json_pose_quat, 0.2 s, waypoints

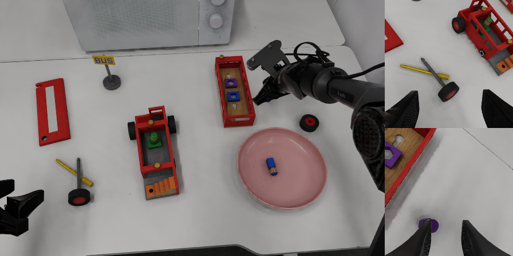R 508 -302 84, 61 -8 -79, 40 -82 40, 28. L 216 224 178, 63 -40 -67, -42 -90 15, 59. Camera 0 -54 693, 53 -4 -85, -7 -100 0
{"right": {"position": [0.508, -0.302, 0.084], "rotation": [0.131, 0.907, 0.265, 0.300], "gripper": 0.028}, "left": {"position": [0.216, 0.224, 0.178], "rotation": [0.153, 0.897, -0.170, 0.379], "gripper": 0.059}}

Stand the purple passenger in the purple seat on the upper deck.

{"right": {"position": [0.509, -0.304, 0.076], "rotation": [0.101, 0.937, 0.257, 0.214], "gripper": 0.029}, "left": {"rotation": [0.154, 0.897, -0.170, 0.379], "gripper": 0.060}}
